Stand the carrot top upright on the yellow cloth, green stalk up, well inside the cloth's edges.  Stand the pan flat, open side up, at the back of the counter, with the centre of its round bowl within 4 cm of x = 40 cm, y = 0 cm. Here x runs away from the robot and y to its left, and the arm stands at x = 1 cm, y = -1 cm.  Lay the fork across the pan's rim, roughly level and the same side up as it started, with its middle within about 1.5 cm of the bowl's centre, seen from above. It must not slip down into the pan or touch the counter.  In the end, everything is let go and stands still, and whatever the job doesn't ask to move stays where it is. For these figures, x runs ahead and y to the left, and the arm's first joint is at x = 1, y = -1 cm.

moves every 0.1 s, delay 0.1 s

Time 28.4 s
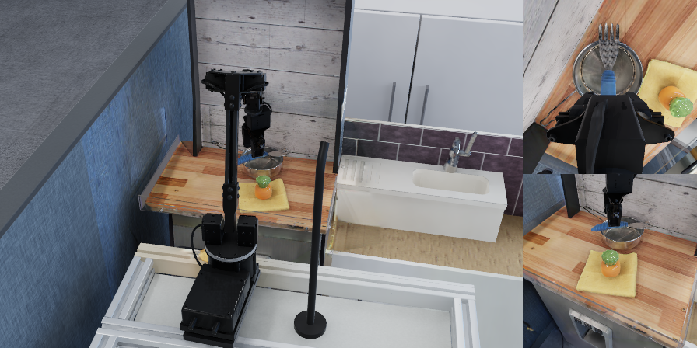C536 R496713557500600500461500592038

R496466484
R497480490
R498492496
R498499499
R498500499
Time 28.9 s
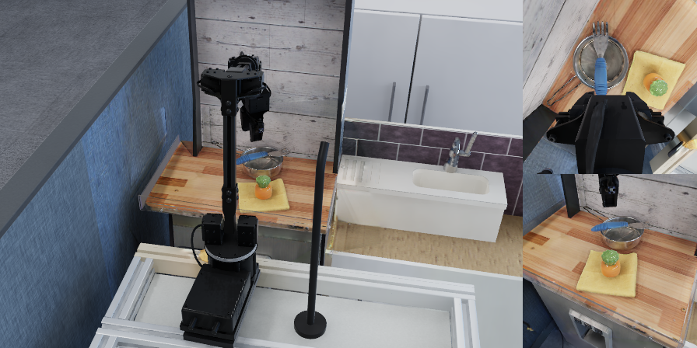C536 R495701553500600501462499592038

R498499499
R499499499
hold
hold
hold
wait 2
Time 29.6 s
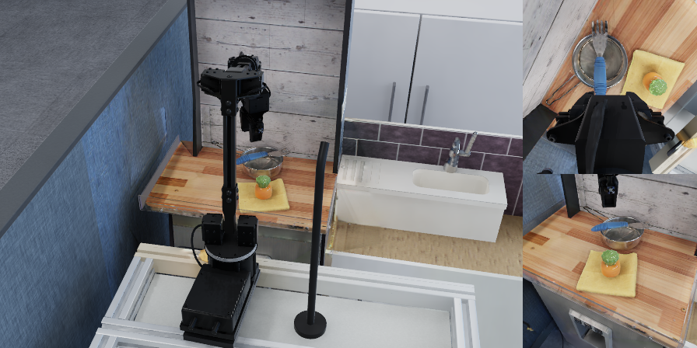C536 R495701553500600501462499592038

hold
hold
hold
hold
hold
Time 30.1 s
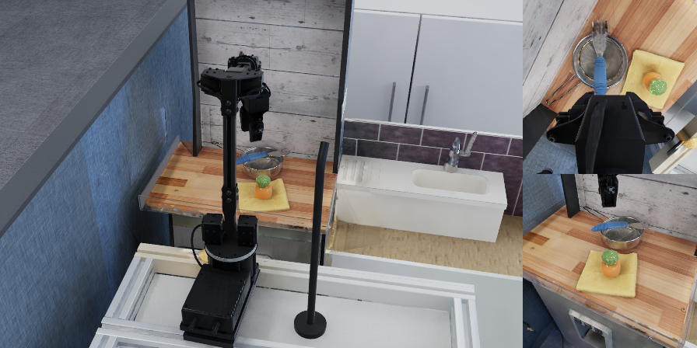C536 R495701553500600501462499592038

hold
hold
hold
hold
hold
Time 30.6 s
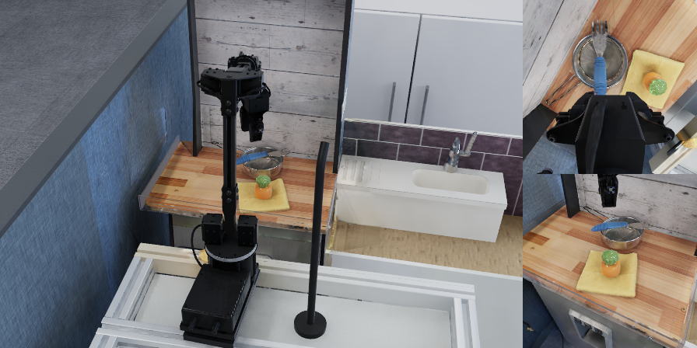C536 R495701553500600501462499592038

done
